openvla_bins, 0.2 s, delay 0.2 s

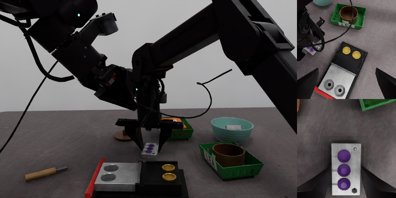R 6 131 696, 6 88 47, 98 4 -19, 43. L -48 2 483, 63 64 44, 42 21 -88, 83. Camera 307, 0 -97 -23

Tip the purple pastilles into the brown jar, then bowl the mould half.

128 121 127 128 128 130 79 128 128 128 128 128 128 232
